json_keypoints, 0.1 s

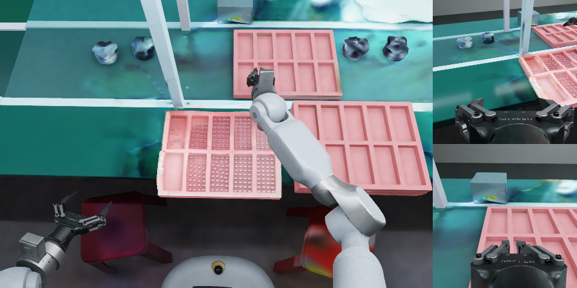R 798 -132 106, 85 0 -52, 0 -100 0, 13. L 308 348 181, 80 -20 -56, -25 -97 -2, 102. Camera 141 -18 1024, 37 3 -93, 3 -100 -2
{"right": {"points": [695.6, -132.0, 168.3, 797.8, -114.9, 105.6, 797.9, -148.3, 105.5]}, "left": {"points": [211.1, 371.4, 248.0, 292.5, 288.9, 179.6, 322.7, 406.9, 181.8]}}

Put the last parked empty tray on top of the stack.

{"right": {"points": [694.1, -133.2, 144.1, 795.9, -102.8, 80.7, 796.1, -162.8, 80.6]}}
